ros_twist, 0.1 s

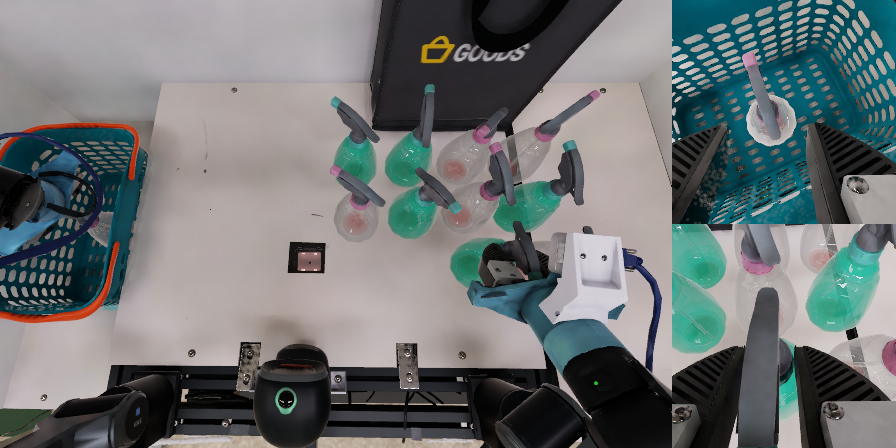R 220 -270 152, 69 -6 -72, -8 -100 0, 31. L 306 441 106, 24 50 -83, 91 -41 2, 49. Camera 140 -26 583, 28 1 -96, 1 -100 -1

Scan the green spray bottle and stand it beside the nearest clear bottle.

right_twist: {linear: {x: 0.000, y: 0.000, z: 0.000}, angular: {x: 0.00, y: 0.00, z: 0.00}}
right_gripper: {position: 0.000}
left_twist: {linear: {x: 0.007, y: 0.024, z: -0.015}, angular: {x: -0.03, y: -0.02, z: 0.20}}
left_gripper: {position: 0.049}
